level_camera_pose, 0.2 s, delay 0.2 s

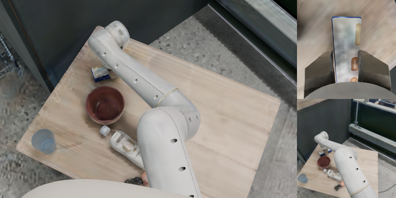R -141 1237 711, -7 98 20, -33 -21 92, 41. Camera 1272, 0 90 43, 100 0 0
R465809428493598520467479592041

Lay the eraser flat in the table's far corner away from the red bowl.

R466807428493598520467479592000
